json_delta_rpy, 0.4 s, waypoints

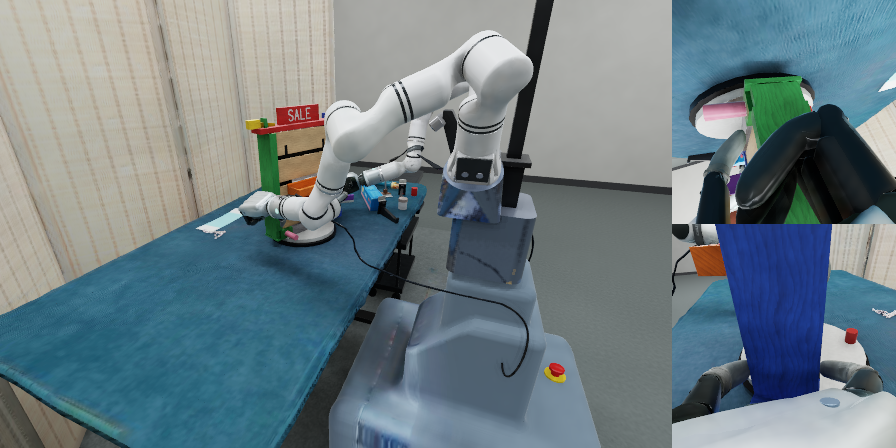R 442 -136 87, 16 95 -25, 98 -18 -5, 61, tips -4 85 134, -14 136 153, -15 87 76, -34 79 72, -51 80 66. L 531 100 93, 9 -75 -65, 96 -12 26, 73, tips 5 78 138, 19 142 151, 21 87 84, 37 78 73, 54 80 67. Camera 1 906 486, 34 -85 -40, -93 -37 -1

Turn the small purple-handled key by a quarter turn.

{"right": {"position": {"x": 0.1, "y": -0.1, "z": 0.0}, "grip": 0.53, "thumb": {"thumb_x": -0.1, "thumb_y": -0.9, "thumb_z": 0.8}, "index": {"index_x": 0.0, "index_y": -0.6, "index_z": 0.0}}, "left": {"position": {"x": 2.4, "y": -10.7, "z": -6.7}, "rotation": {"roll": -0.1, "pitch": -0.1, "yaw": -0.1}, "grip": 0.77, "thumb": {"thumb_x": 0.0, "thumb_y": 0.3, "thumb_z": -0.2}, "index": {"index_x": 0.0, "index_y": -0.1, "index_z": 0.0}, "ring": {"ring_x": 0.0, "ring_y": 0.0, "ring_z": -0.1}}}
